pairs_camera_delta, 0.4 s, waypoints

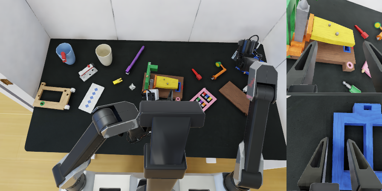R 529 -198 1103, 43 -25 87, 81 54 -24, 31. L 87 -14 920, 27 -73 63, 91 -3 -42, 69. Camera 968, -1 -39 -92

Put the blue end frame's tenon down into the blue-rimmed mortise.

R: position x=+3 y=-1 z=+7 rotation rx=-0.3 ry=-0.2 rz=-0.5 grip=-1 | L: position x=+0 y=+0 z=+0 grip=+1
